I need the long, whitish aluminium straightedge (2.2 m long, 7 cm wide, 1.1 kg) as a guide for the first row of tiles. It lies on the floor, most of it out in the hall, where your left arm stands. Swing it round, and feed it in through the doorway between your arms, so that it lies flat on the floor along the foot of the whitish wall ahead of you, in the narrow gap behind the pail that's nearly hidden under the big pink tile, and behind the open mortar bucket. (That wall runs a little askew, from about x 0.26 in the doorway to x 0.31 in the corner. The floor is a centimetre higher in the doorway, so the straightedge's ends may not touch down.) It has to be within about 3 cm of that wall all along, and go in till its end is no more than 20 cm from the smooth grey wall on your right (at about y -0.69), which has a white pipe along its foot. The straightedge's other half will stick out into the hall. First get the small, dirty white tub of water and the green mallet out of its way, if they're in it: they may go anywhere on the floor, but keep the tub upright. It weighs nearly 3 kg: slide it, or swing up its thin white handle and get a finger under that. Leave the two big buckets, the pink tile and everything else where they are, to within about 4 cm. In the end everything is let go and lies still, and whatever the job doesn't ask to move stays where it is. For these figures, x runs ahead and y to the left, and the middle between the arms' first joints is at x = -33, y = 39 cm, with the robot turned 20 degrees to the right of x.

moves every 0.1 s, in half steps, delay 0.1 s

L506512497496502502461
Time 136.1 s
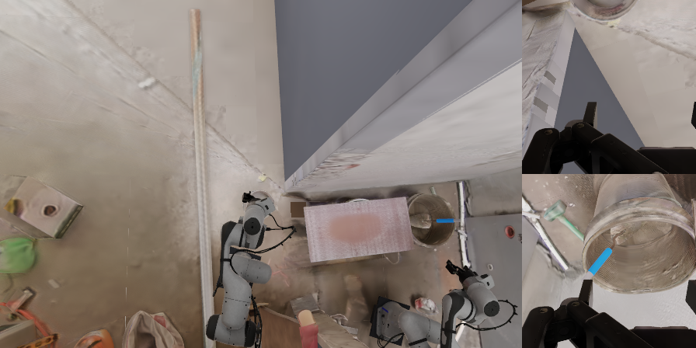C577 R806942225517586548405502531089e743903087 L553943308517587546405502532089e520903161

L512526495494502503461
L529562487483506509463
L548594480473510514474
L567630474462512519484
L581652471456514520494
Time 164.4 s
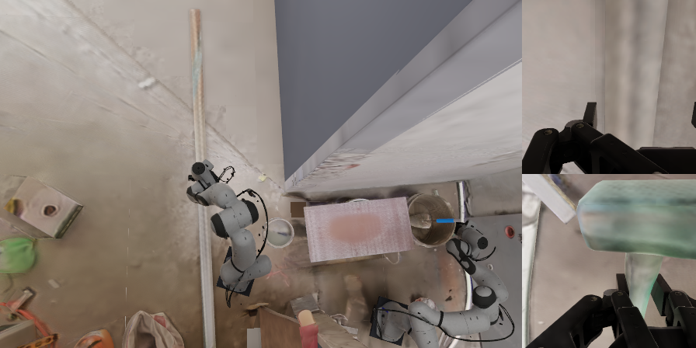C577 R881999278504593536405514474030e839937172 L478999344500600499400500492089e522902278

R469478373
R469490399502494500490
R471500423502492500490
R472510457502490500490
R473516484502490498490
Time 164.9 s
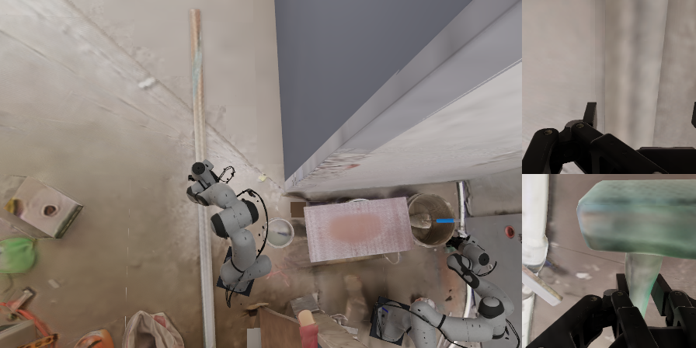C577 R881999256503594534404513475030e841931160 L478999344500600499400500492089e522902278

R478512504504490498490
R478510516506492499490
R480504518504492498490
R480502520504492500490
R480500520504492500490
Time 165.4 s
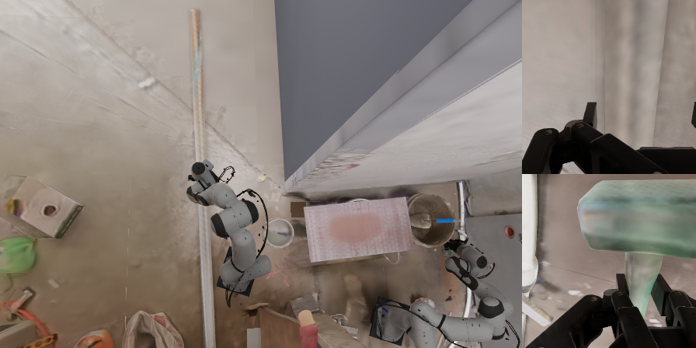C577 R881999252504594534404513475030e841931159 L478999344500600499400500492089e522902278

R480498520504492500490
R482498520504492500490
R482498520504492500490
R484498519504494500490
R487496515504496500490
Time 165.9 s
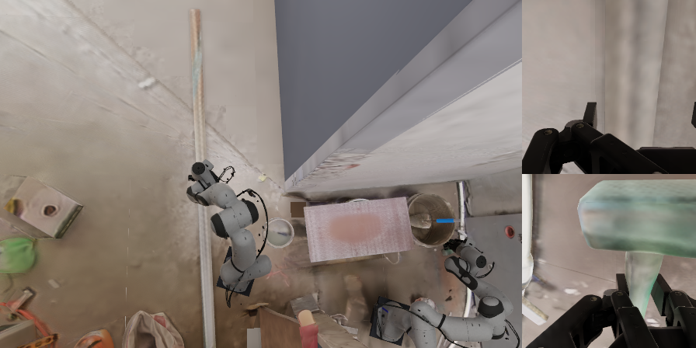C577 R880999253503594534405513473030e841932160 L478999344500600499400500492089e522902278

R489496513
R489496513
R491496513
R491496513
R491496513
R491496513
R491496513
R491496513
R491496513
R491496513
R491496513504498502530 L500508500
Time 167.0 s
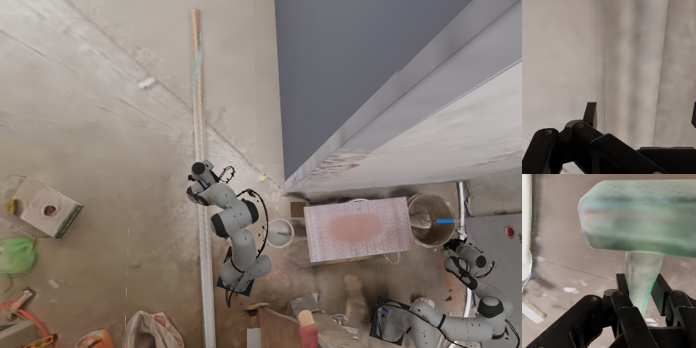C577 R880999253503594534405514472030e841932160 L478999344500600499400500492089e522903278

R491496513504498502530 L500514500
R491496513504498502530 L500536502
R496502502500500502522 L499554506
R506510482498502500512 L499566508
R510512477 L499572512
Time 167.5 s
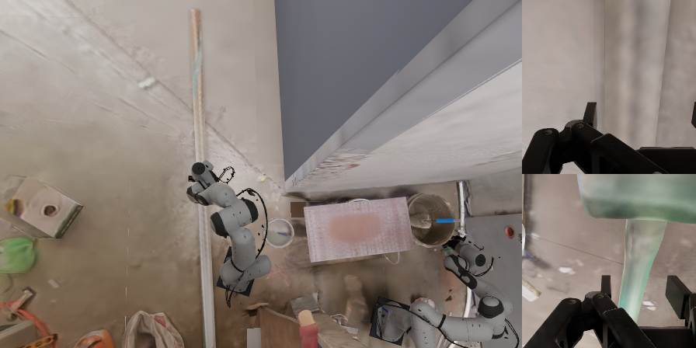C577 R877999258502593537405514471059e841932160 L478999343500600497400500492089e521905279

R510500475 L501564514
R506486478 L501554514506500499500
R501452472 L501544516506500499500
R495420465 L501538516508498499500
R483386446 L503536514508498499500
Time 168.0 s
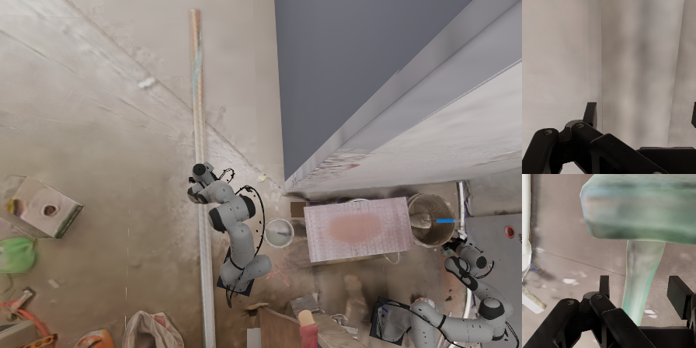C577 R879999255502593538405514472060e841931156 L478999343499600496400499492089e519912284

R475368425494500499500 L505534512506498499500
R458362404490500499500 L507530513506500499500
R446364389488500501500 L507526513506500499500
R438378390488500501500 L507518515506498499500
R437392394486500501500 L505512512506498497500
